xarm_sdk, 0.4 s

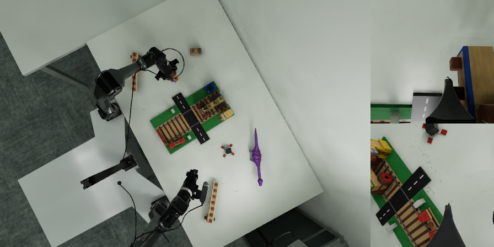R 241 -208 195, 46 18 -87, -53 -73 -43, 47. L 379 309 70, 13 -25 -96, 98 20 8, 43. Camera 294 -5 1331, 2 4 -100, 88 -47 0
right.set_servo_cartesian([240.9, -208.0, 194.9, -153.4, -14.1, -43.1])
right.set_gripper_position(405)
left.set_servo_cartesian([378.8, 308.6, 70.2, 175.2, 15.9, 100.5])
left.set_gripper_position(365)

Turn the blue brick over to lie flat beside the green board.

right.set_servo_cartesian([241.0, -208.2, 194.7, -153.5, -14.1, -43.1])
right.set_gripper_position(409)
left.set_servo_cartesian([387.8, 288.3, 90.9, 173.7, 33.5, 110.5])
left.set_gripper_position(0)
